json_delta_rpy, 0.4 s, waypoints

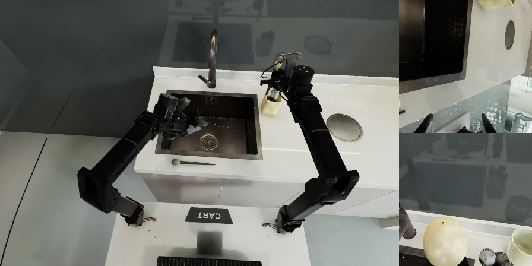R 511 -235 311, 95 17 -28, 18 -98 0, 13. L 315 46 197, 27 -78 -57, 6 -58 81, 40. Camera -143 34 912, 51 2 -86, 4 -100 0

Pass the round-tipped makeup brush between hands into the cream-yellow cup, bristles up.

{"right": {"position": {"x": 44.6, "y": -38.4, "z": -42.0}, "rotation": {"roll": 0.2, "pitch": -0.5, "yaw": -9.2}, "grip": 0.00}, "left": {"position": {"x": -32.3, "y": 11.8, "z": -35.2}, "rotation": {"roll": 21.5, "pitch": 28.8, "yaw": 32.6}, "grip": 0.46}}
